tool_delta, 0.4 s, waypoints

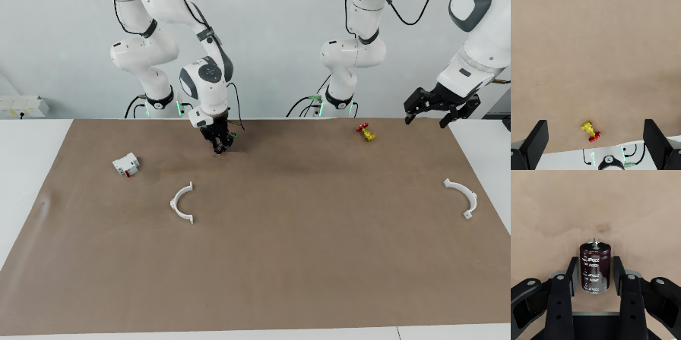R -119 866 724, 1 100 0, -93 1 36, 39. L 446 527 527, -4 100 9, -99 -5 9, 88. Camera 885, 2 82 58, 100 -2 0

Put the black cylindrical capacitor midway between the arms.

R501498500500500500461
